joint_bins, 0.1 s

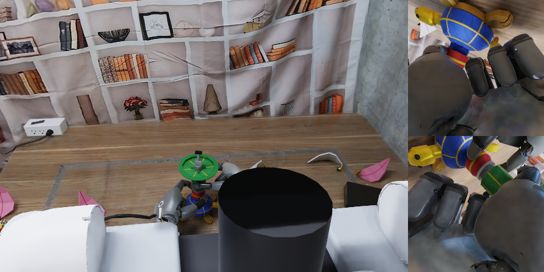R joints -46 -47 -49 -123 22 -29 -26, 503 14 126, 18 87 -45, -90 33 27, 64, tips -40 -136 230, -36 -209 230, -7 -148 128, 12 -151 122, 32 -151 116. L joints 57 36 50 -108 8 25 41, 505 19 69, 49 -71 -51, 83 56 2, 39, tips -44 145 232, -45 194 233, -12 147 136, 10 150 133, 29 151 125. Camera -204 71 813, 80 -8 -59, -10 -99 0

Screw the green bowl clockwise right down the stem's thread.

135 123 126 138 126 144 148 175 128 128 128 128 128 128 128 128 128 128 128 128 128 128 128 128 128 128 128 128 128 128 0 128 128 128 128 128 128 128 128 128 128 128 128 128 128 128
